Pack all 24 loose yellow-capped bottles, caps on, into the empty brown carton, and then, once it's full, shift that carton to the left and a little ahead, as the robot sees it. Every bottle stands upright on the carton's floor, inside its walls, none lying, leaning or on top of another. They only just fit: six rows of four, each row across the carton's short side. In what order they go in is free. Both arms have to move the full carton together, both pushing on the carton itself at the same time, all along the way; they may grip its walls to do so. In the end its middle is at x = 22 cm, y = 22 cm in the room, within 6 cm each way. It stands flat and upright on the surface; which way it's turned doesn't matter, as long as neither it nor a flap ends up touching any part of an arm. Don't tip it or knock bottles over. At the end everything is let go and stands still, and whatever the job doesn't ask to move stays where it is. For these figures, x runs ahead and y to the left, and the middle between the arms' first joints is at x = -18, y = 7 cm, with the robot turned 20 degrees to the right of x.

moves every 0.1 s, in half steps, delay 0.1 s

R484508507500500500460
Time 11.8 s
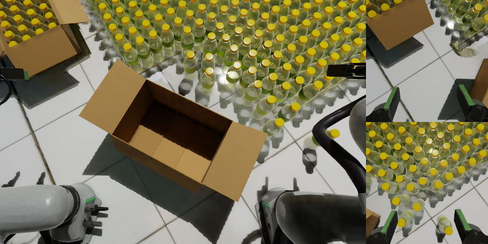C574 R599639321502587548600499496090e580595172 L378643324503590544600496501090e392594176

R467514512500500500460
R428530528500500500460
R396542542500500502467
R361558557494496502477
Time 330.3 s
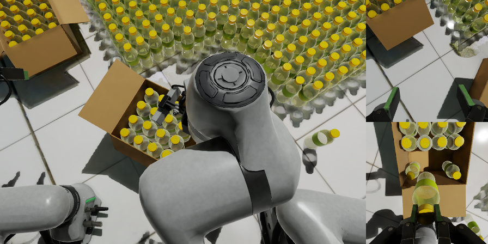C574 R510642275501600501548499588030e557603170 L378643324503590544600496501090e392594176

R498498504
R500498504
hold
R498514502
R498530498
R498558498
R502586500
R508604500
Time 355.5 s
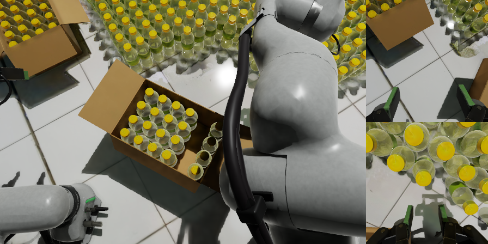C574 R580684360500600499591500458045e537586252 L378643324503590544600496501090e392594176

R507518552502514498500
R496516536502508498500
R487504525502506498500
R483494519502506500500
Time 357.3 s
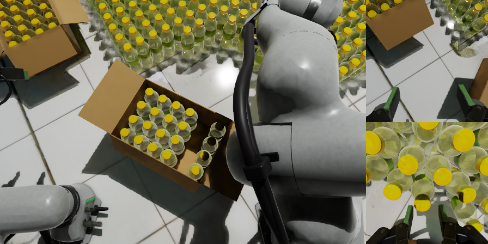C574 R582688366501600499589499454045e539587260 L378643324503590544600496501090e392594176

R492492508
R492492508
R492492508
R492492506
R494494504
R498496500
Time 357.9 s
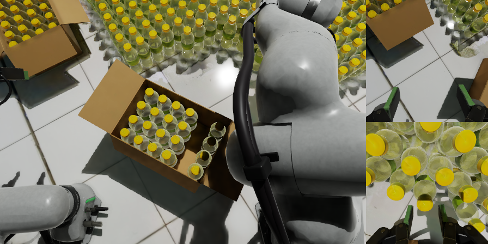C574 R581687367501600500588499453045e539587260 L378643324503590544600496501090e392594176

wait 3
R498512496
R498524496
R498536496
R500546498
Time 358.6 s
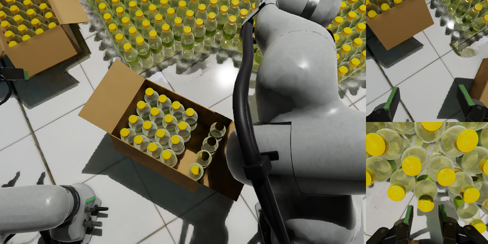C574 R581689367500600499588499452045e539587261 L378643324503590544600496501090e392594176

R504542500
R506538500
R508526500
R510516501
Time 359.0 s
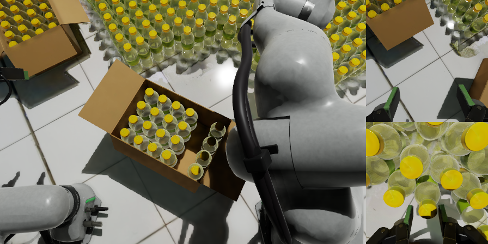C574 R580694366499600498588500452045e540588262 L378643324503590544600496501090e392594176

R510510501
R510510501
R508510500
R508510500
R508510500
R510510501
R510510501
R508508498
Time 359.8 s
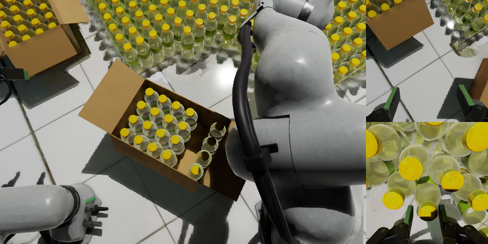C574 R580695367499600498587500451045e540588263 L378643324503590544600496501090e392594176

R508506500
R506506500
R506506500
R506506500
R506506500
R506506500
R506506498
R504504498
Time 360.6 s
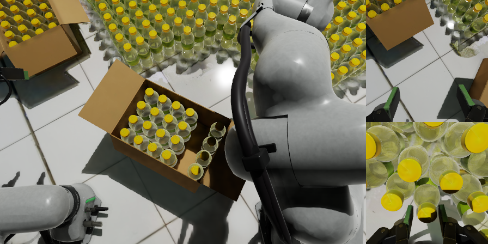C574 R580695367500600499587500451045e539588263 L378643324503590544600496501090e392594176

hold
hold
hold
hold
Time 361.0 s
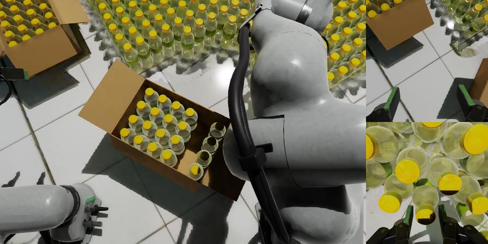C574 R581696367500600499588499452045e539589263 L378643324503590544600496501090e392594176

R498498498502498500460
R498498498500500500460
R498498498500500500460
R500496498500500500467
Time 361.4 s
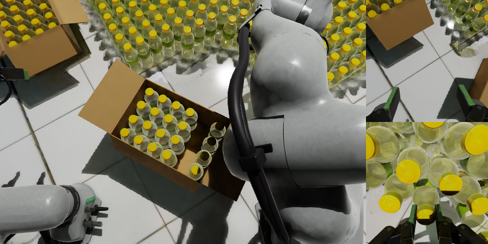C574 R581696367500600499588499452032e538589263 L378643324503590544600496501090e392594176

R500480498500500500470
R500462498500500500470
R498424496500500500470
R498388496
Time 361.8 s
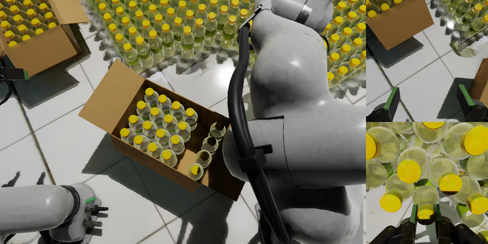C574 R581694367501600500588499452030e538589262 L378643324503590544600496501090e392594176

R491346485
R483318481
R466304462
R455304447496504504490
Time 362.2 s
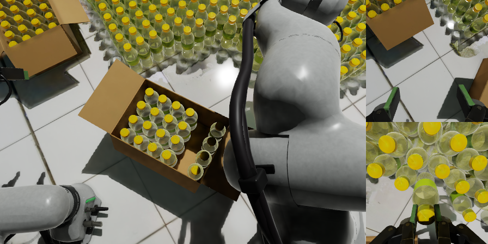C574 R579672366502600502589499454030e538586253 L378643324503590544600496501090e392594176

R436322422496506502490
R423340404494506502490
R410372383494506498490
R403394369494508494490
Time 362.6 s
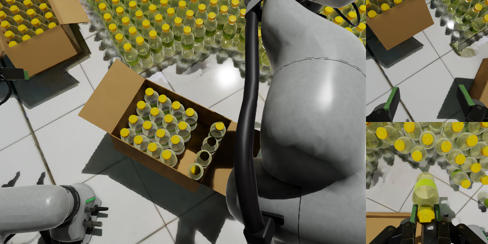C574 R567648355497600502590503456030e536584239 L378643324503590544600496501090e392594176

R396424356494508492490
R394448348496510492490e451552359
R392472344498510494490e456562353
R392486342498510496490
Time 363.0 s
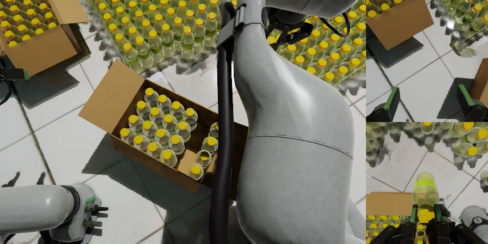C574 R548638335499600500590501456030e531589220 L378643324503590544600496501090e392594176

R392494342498510496490
R394496344500512496490
R394496346500512498490
R396496346500512498490e507578378
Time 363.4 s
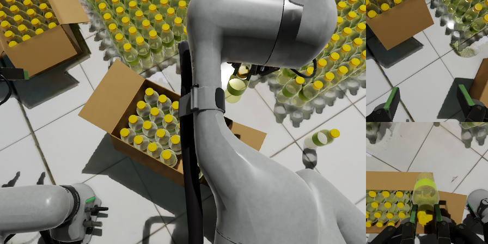C574 R528638313500600499590500457030e529598200 L378643324503590544600496501090e392594176

R396496348500510498490e518574387
R396494350500510498490
R401494359500512500490
R409494369498512500490
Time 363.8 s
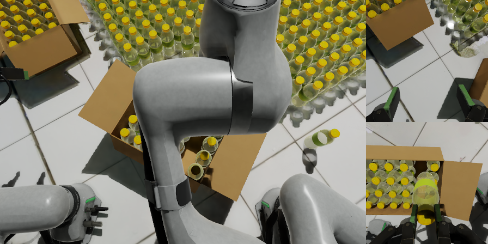C574 R509638291500600500590500457030e532609184 L378643324503590544600496501090e392594176

R422496386498512500490
R431496400498512498490
R446502421496512498490
R455510436496510498490e513518479
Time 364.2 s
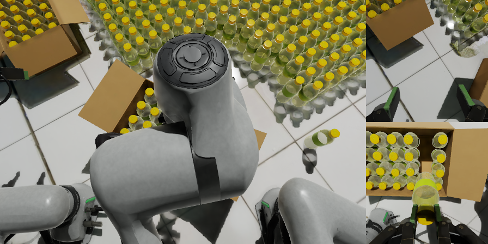C574 R496639275499600502590501456030e535616175 L378643324503590544600496501090e392594176

R472514456496510498490e509510486
R486516471494510498490
R497508484494510498490
R504502492494510500490
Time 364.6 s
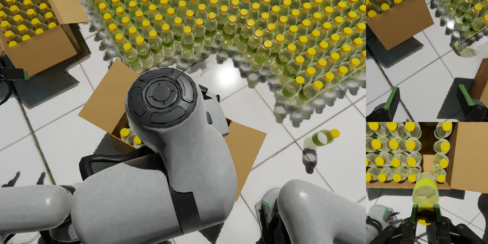C574 R492642270500600502590501457030e537619172 L378643324503590544600496501090e392594176

R508498494494510500490
R508496494496510500490
R506496494496510500490
R506494494496510500490
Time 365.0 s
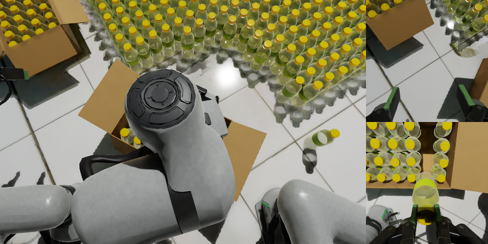C574 R492643270500600502590500456030e537620172 L378643324503590544600496501090e392594176

R506494494496510500490
R506494494496510500490
R506510494496510500490
R508526496496510500490
R506554496496508500490
R506576496498508498490
R502592494500506498490
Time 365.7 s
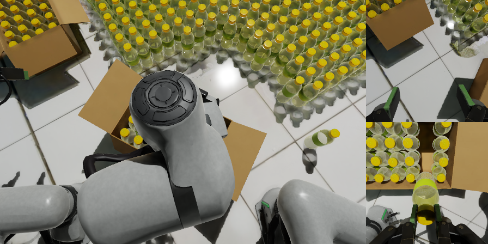C574 R492648270500600499589499455030e537622171 L378643324503590544600496501090e392594176

R502596492502506498490e526534467
R503596490504506500490e532530466
R503596490502506500490
R505594490
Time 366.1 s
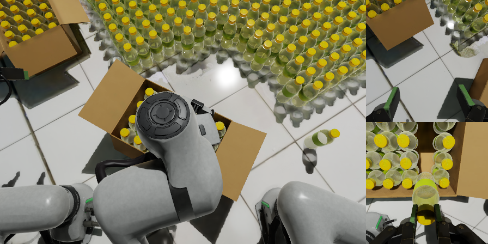C574 R491664269501600499589499455030e539627167 L378643324503590544600496501090e392594176

R506594496
R506594498e529506480
R506596498e531500482
R504588496
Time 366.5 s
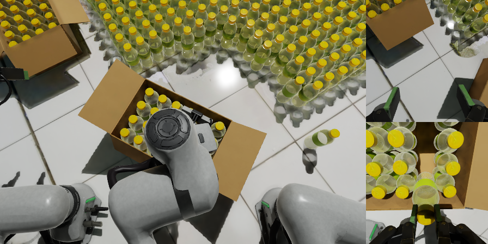C574 R492678269501600500589499454030e541630164 L378643324503590544600496501090e392594176

R502580492
R502564492
R502552494e520478495
R502540496e520472497
